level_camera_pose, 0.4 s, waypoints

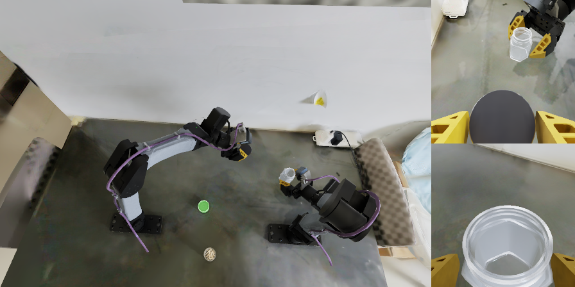R 315 891 321, -55 34 76, 81 1 58, 69. L 115 754 385, 82 56 -7, -7 -2 -100, 48. Camera 930, 0 88 48, 100 0 0
R579723330445534576581501558069 L529689346582556493493498400048

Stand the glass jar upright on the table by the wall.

R579722331445534576581500559068 L529689346582556493494498400037
